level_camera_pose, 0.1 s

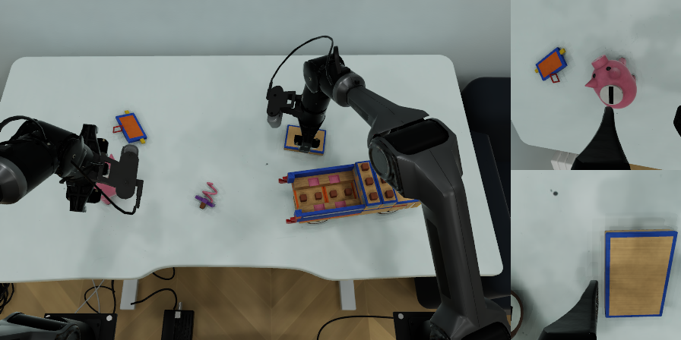R 127 811 455, 0 100 1, 17 -1 98, 86. L -280 666 283, -6 97 25, -8 24 -97, 59. Camera 854, 1 92 40, 100 -1 0
R532703364500600501517499598086 L430666321494597525492524403059

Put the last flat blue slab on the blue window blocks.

R532706363501600500518500598085 L430666321493597524492524403059
